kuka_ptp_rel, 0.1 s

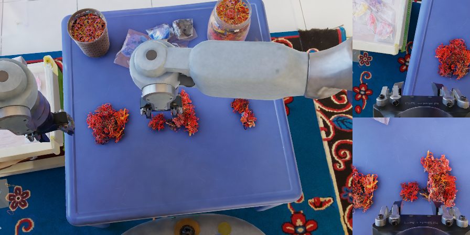R joints 14 73 -66 91 159 -11 79, 407 30 74, 0 1 -100, -6 -100 -1, 51. L joints -21 -24 67 -112 -159 29 -73, 369 270 123, 0 0 -100, 19 -98 0, 52. Camera 117 26 994, 29 -3 -96, -11 -99 0

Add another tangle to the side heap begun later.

R: PTP_REL {A1 -1.08, A2 0.91, A3 -0.50, A4 -1.75, A5 -0.55, A6 -0.36, A7 -1.23}
R: GRIP(51.8)
